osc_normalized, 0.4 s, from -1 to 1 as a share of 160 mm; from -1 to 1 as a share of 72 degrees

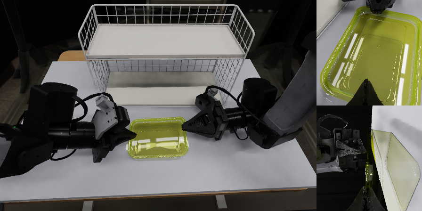R 232 -64 60, -11 99 -9, 2 -9 -100, 2. L 208 79 62, 24 -84 -49, -96 -27 -1, 0. Camera -18 31 464, 62 -5 -78, -5 -100 2

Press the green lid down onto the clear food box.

[0.000, 0.000, -0.002, -0.001, 0.002, -0.001, 1.00, 0.002, -0.003, 0.003, 0.000, 0.000, 0.000, 1.00]
